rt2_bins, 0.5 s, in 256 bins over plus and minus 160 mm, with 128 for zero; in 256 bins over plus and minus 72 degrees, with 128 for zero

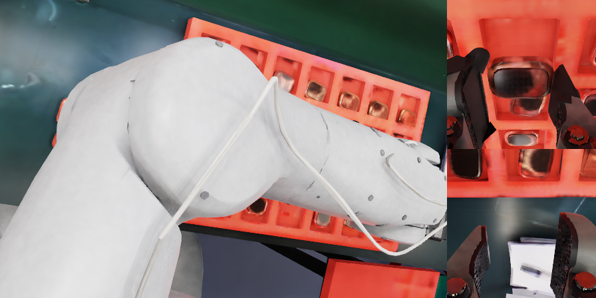R 251 -398 123, 0 0 -100, 100 1 0, 39. L 255 -132 58, 0 0 -100, -100 -1 0, 35. Camera 254 252 709, 1 -41 -91, 22 -89 40

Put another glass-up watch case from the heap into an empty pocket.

0 128 128 128 128 128 128 172 128 128 118 128 127 127 208
